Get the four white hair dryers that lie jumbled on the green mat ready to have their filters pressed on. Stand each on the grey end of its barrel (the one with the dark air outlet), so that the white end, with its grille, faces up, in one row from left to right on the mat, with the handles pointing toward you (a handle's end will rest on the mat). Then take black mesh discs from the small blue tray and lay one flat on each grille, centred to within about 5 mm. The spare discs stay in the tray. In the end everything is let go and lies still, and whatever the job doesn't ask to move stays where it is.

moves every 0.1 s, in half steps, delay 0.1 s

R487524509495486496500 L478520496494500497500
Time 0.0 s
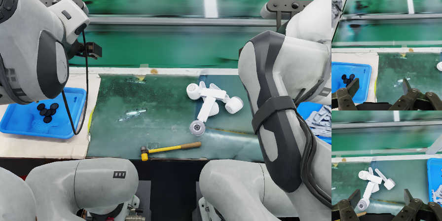C561 R566631364500589546600501497088e542581216 L436628369499587550600503498088e451583217

R474548518493472490500 L455542492486500494500
R452580534485450485500 L421572487477502490500
R438604546483436480500 L394594483468504490500
R431624557478426475500 L374608485462504488500
R429634562475422475500 L365616485458504488500
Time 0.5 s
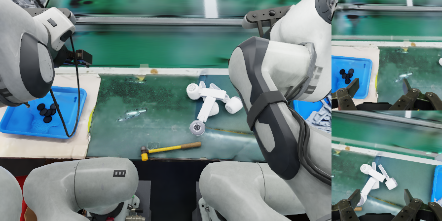C561 R559642367497591541598495521088e548576222 L426638366504591542600497498088e450579221

R430638564474420473500 L362614487455504488500
R431638566473418471500 L357612490453504488500
R432634568473418471500 L361608489454506490500
R433630571473418471500 L364602490455506492500
R434628576473416471500 L385586493461506494500
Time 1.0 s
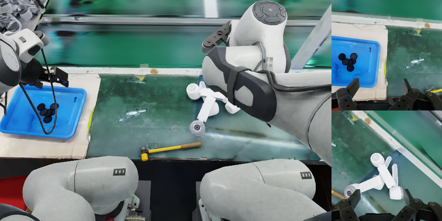C561 R544668375495597524573487567088e556560249 L404660362514597521599485499088e444564241

R435632577475416470500 L406570497466506495500
R438626576476422472500 L443542507478506496500
R442622574479426473500 L472518510486506496500
R451602566481438476500 L493500513493506495500
R457584559484446479500 L503492510497504495500
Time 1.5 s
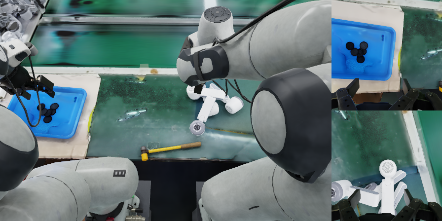C561 R531691385503600509529491595088e549555285 L389672360515599505599485500088e439557263

R471550544491464487500 L506488508499504494500
R485524533496478493500 L506490508499504494500
R496504522500488496500 L506492508500504496500
R501492515501492497500 L503496505
R501490511501494497500
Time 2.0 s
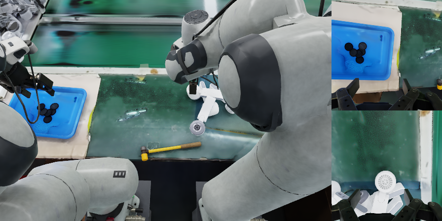C561 R527701390508600503512496599088e543558301 L389670361517598504599483498088e438556264

R502490508501494497500
R503492505 L498504501
R503496501 L498504501
hold
hold
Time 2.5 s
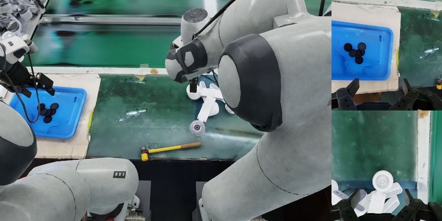C561 R527700392509599505509495599088e543558301 L390670361518598504598482498088e438556264

hold
hold
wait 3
R502518499
R503540501
R505566502
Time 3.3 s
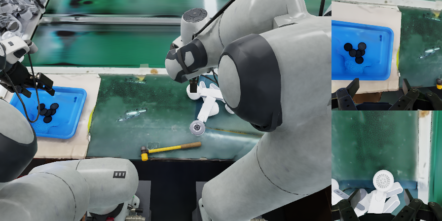C561 R527700391509599504509495599088e543559302 L389671361518598503598482498088e438556265

R508590503
R509600504499502498500
R510602502
R509588504
R506572508
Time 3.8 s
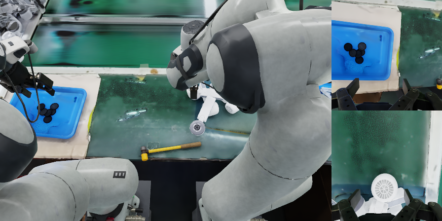C561 R528713390510599502508497600088e540562309 L389671361518598503598482498088e438556265

R505546513502506499500
R503528514504506500500
R503516514504506500500
R502510512504506500500
R503510510503506501500
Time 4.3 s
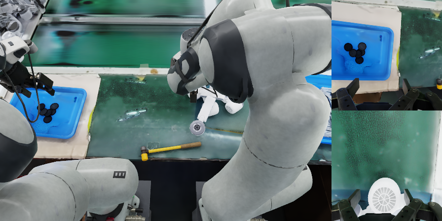C561 R528719390511599502508497600088e538565315 L389671361518598504598482498088e438556265

R503510510503506501500
R504512507
R503512505
R502508504
R501504502
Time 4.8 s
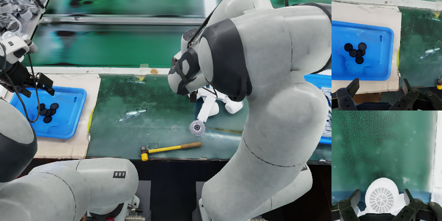C561 R529720391510599503510496599088e538565316 L389671361517598504598483498088e438556265

hold
hold
hold
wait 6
R499498498500498500460
R499498498500498500460
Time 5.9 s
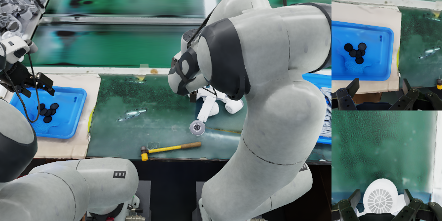C561 R529720392510599503510496599087e538566317 L389670361517598504598483498088e438556265

R499498498500500500460
R499498498500500500460
R499498498500500500460
R499498498500500500460
R499498498500500500460
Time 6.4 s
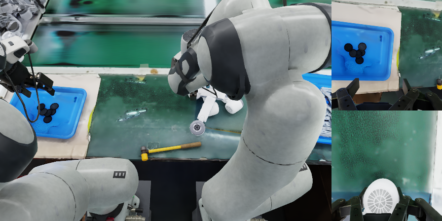C561 R529720392510599503510496599061e538566316 L389671361517598504598483498088e438556265

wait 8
R499474498
R499448498
R498408496
R497378495
R456368494505514506490
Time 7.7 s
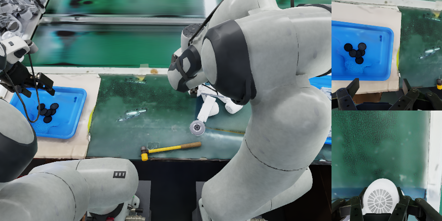C561 R529713393511599503511496599061e539563312 L389671361517598504598483498088e438556265

R417372492508526511490
R367428488512542519490
R333482484515554524490
R317530483514560527490
R314556490515562528490
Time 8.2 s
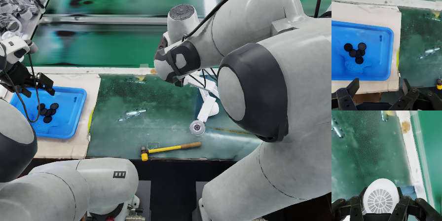C561 R511694393506599511532487594061e541558298 L389671361517598504598483498088e438556265

R316566498515562528490
R318570506515564528490
R320568511516562526490
R318564519516562526490
R317562526518562525490
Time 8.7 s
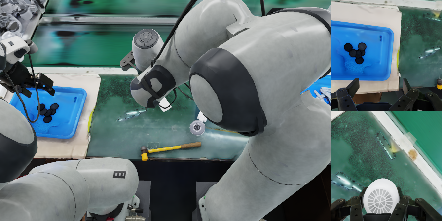C561 R477702389495597523569487571061e530562304 L389671361517598504598483498088e438556265

R317564531518562522490
R327562532517558520490
R336560532518552518490
R361554532517544516490
R383548535515536512490
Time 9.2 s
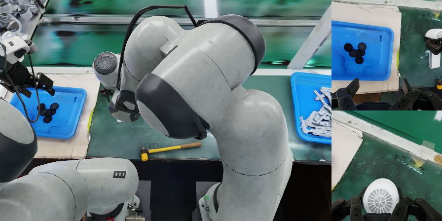C561 R446710389492593535593494537061e511570306 L389671361517598504598483498088e438556265

R426536535513522507490
R457526534509512504490
R482518530505506502490
R491512525
R492510520
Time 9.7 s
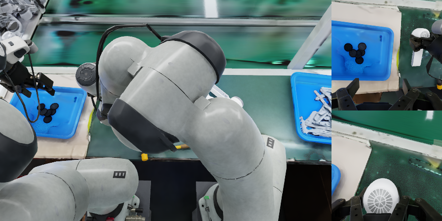C561 R435714391494591541597496525061e499578305 L389671361517598504598483498088e438556265

R491510516
R489512513
R490512507
R493510504
R496506502
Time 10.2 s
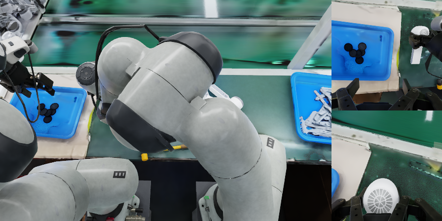C561 R434715393493591542597496525061e498579305 L389671361517598504598483498088e438556265

hold
R499496498
R501496497
R503496496
R503496496
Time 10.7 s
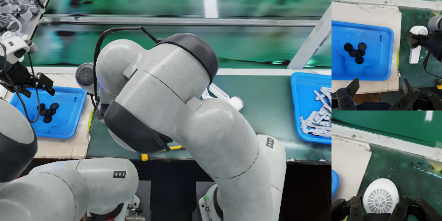C561 R433716393493590542597496524061e497580305 L389671361517598504598483498088e438556265

R503498496
R503498496
R503498496
R503498496
R504506495
R504514495
R504520495498498496490
R504524495
R504528495
R503530496
R501530497
R497524499
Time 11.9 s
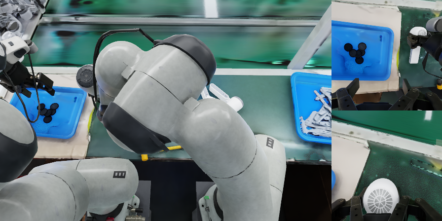C561 R434718393495591542597495524061e496581305 L389671361517598504598483498088e438556265

R496518500
R494514501
R492510502
R492510502
R495508503
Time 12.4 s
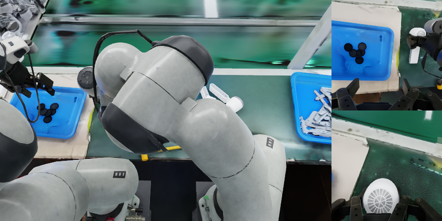C561 R435720392495591541597495524061e495582306 L389671361517598504598483498088e438556265

R495508503
R495504503
R496502502
hold
hold
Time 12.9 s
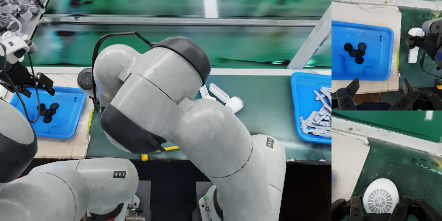C561 R434721392494591541597495525061e495583306 L389671361517598504598483498088e438556265

hold
hold
R503498501497502499526
R503498501497502499526
R503498501497500499526
R504498500499500498518
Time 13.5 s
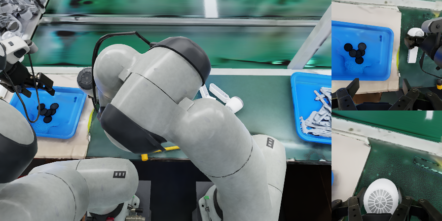C561 R433721393494591541597495524074e495583306 L389671361518598504598483498088e438556265

R506500499499500498505
R505500497
R503498496
R501498497
hold
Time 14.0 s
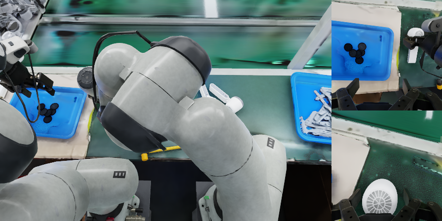C561 R434721393495591541597495524086e495583307 L389671361518598504598483498088e438556265

hold
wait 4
R503468485
R507438469
R543412457492506502500
R583398443483512502500
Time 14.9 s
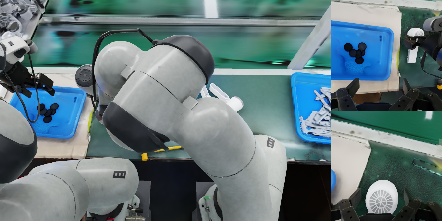C561 R433717393495591541597495524086e498580306 L389671361518598504598483498088e438556265

R637412443472522503500
R673432452465528507500
R693452459462530509500
R699464465462532509500
R693470466462534509500
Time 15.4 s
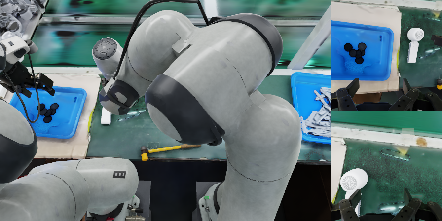C561 R458703387498597524600500509086e518565303 L389671361518598504598483498088e438556265

R683470465462534509500
R676470466462534509500
R674470470462534509500
R676468473463536508500
R678470477463536508500
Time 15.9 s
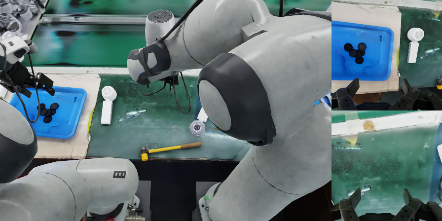C561 R494697383496600497599503487086e536559299 L389671361518598504598483498088e438556265

R676470478463536506500
R673472481463538506500
R662472489464536505500
R655472498468534503500
R628480503472530503500
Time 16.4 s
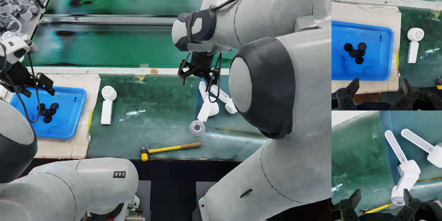C561 R529690378489596473594501466086e546557297 L389671361518598504598483498088e438556265

R608488508476526501500
R566504513483518498500
R536514517491510496500
R514520518495506494500
R506520515495504496500
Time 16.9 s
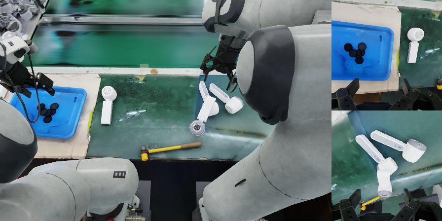C561 R545685376482592465590500455086e549557299 L389671361518598504598483498088e438556265

R505518513497504495500
R506516515497504495500
R505514513497504495500
R504510512498504496500
R504506507
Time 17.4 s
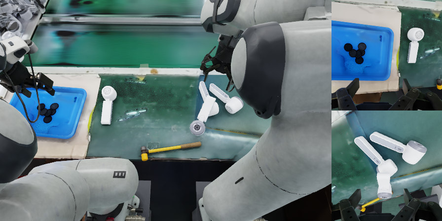C561 R545687378483592463589499455086e548558302 L389671361518598504598483498088e438556265

hold
hold
R498494496
R498496496
R498496496
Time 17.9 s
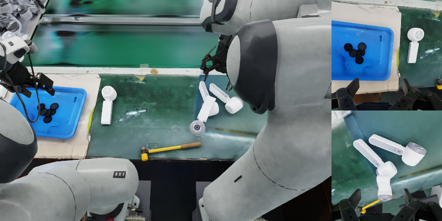C561 R545688379484591463589497454086e547559304 L389671361518598504598483498088e438556265

R498496496
R498496496
R498496496
R498496496
R498496496
R498496496
R499498494
R499500494
R499502494
R500502496
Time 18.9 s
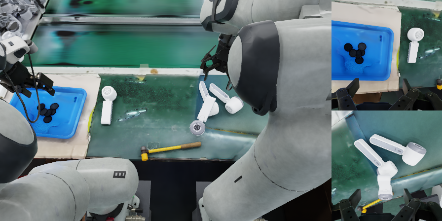C561 R545687379483592463589498454086e547559303 L389671361518598504598483498088e438556265

R500502496
hold
hold
hold
hold
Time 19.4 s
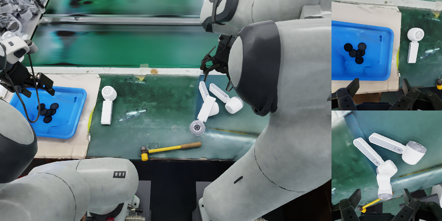C561 R545687378483591463589498454086e548559303 L389671361518598504598483498088e438556265

hold
R497520495502500499482
R493540488502500499482
R489564479502500499483
R484578474
R482582475
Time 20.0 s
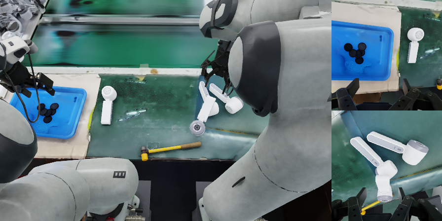C561 R544692376483592464588498453068e547559303 L389671361518598504598483498088e438556265

R484584479
R490574485
R494566492
R497548499
R498532505
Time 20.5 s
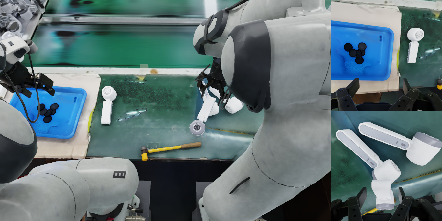C561 R542703370483592464587497452068e545560305 L389671361518598504598483498088e438556265

R500522509
R501516511
R501516511
R501516511
R502516508
